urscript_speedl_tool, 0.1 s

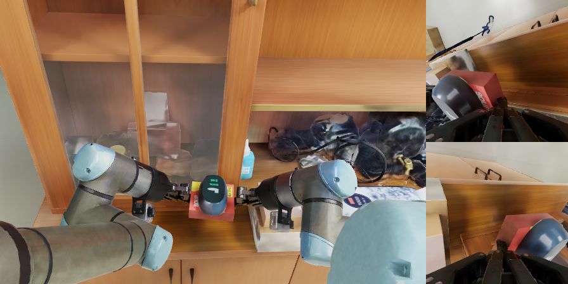R 102 670 612, -55 71 43, -83 -49 -25, 0. L -30 672 617, 59 71 38, -81 50 32, 0. Camera 816, 4 62 79, 100 -6 0

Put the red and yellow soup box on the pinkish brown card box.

speedl(in_tool([-0.053, -0.120, -0.103, -0.03, 0.01, -0.07]), a=5) # right
rq_move(255) # right
speedl(in_tool([-0.049, -0.143, 0.071, -0.03, -0.05, -0.05]), a=5) # left
rq_move(254) # left
